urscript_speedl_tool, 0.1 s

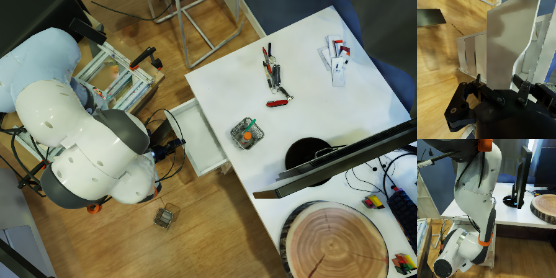R -125 1147 210, 64 67 38, 59 -75 31, 88. Camera 1038, 0 98 21, 100 0 0

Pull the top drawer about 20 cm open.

speedl(in_tool([-0.001, -0.021, -0.032, 0.16, 0.01, -0.03]), a=5)
rq_move(0)
